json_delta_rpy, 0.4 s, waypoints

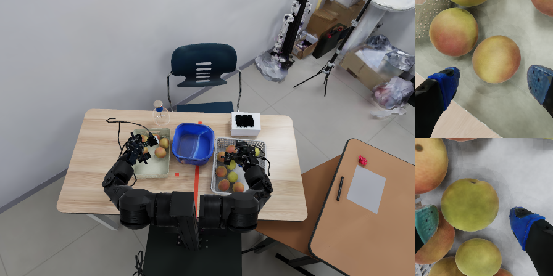R 347 -181 40, 14 21 -97, -2 -98 -21, 62. L 399 280 73, 45 7 -89, -77 -47 -42, 62. Camera -185 -45 1231, 49 0 -87, 3 -100 2

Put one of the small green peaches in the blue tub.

{"right": {"position": {"x": 2.5, "y": 1.3, "z": -7.7}, "rotation": {"roll": 0.0, "pitch": -0.5, "yaw": 0.2}, "grip": 0.47}, "left": {"position": {"x": -38.4, "y": -22.7, "z": 77.2}, "rotation": {"roll": -21.5, "pitch": -4.8, "yaw": 24.7}, "grip": 0.85}}
